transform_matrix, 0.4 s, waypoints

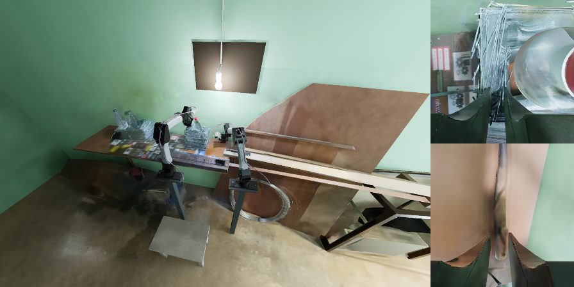R 521 -95 21, 33 47 -82, 91 7 41, 20. L 439 244 244, 76 5 -65, -12 -97 -21, 15. Camera -632 -168 934, 77 11 -63, 14 -99 0
right matrix: -0.253 0.910 0.329 0.521 0.879 0.073 0.471 -0.095 0.405 0.408 -0.818 0.021; gripper: 0.020
left matrix: 0.645 -0.117 0.755 0.439 -0.231 -0.972 0.047 0.244 0.729 -0.205 -0.653 0.244; gripper: 0.015

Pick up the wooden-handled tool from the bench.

right matrix: -0.250 0.911 0.329 0.520 0.883 0.075 0.464 -0.097 0.398 0.407 -0.822 0.016; gripper: 0.000
left matrix: 0.603 -0.113 0.790 0.446 -0.224 -0.974 0.031 0.242 0.766 -0.195 -0.613 0.266
